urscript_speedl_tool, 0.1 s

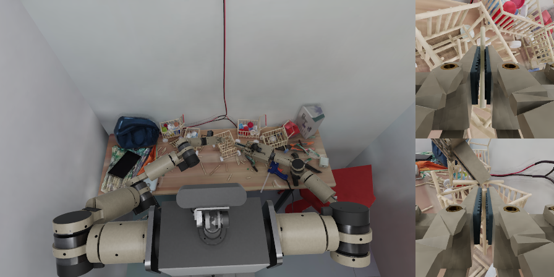R 137 1133 657, -84 24 49, 49 -7 87, 4. L 58 1141 692, 59 67 45, 80 -56 -22, 4. Camera 1267, -1 85 52, 100 2 0

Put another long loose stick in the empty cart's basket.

speedl(in_tool([0.000, 0.000, 0.000, 0.00, 0.00, 0.00]), a=5) # right
rq_move(249) # right
speedl(in_tool([0.002, -0.008, 0.029, 0.16, 0.10, -0.26]), a=5) # left
rq_move(255) # left
